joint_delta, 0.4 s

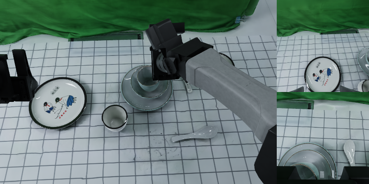R joints 30 123 103 -38 14 23, 450 -64 83, 56 4 -83, 6 -100 -1, 26. L joints -1 73 76 -44 1 0, 336 287 242, 75 -3 -66, -3 -100 1, 74. Camera 93 19 676, 45 -1 -89, -2 -100 0

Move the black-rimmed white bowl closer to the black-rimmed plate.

R467488659304484422509
